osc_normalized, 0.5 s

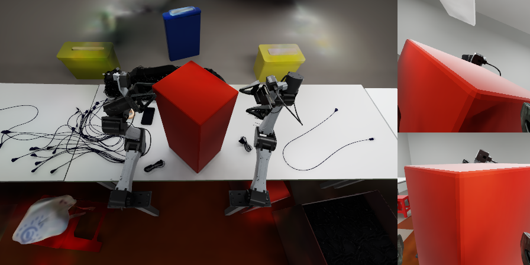R 286 -219 454, -13 98 13, 99 13 1, 97. L 304 133 479, 25 -92 29, -90 -12 42, 98. Camera -158 -21 970, 50 -2 -87, -1 -100 2

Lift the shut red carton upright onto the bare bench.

[0.003, -0.020, -0.003, 0.007, 0.002, -0.003, -0.99, 0.009, 0.026, -0.028, -0.044, 0.101, 0.060, -1.00]
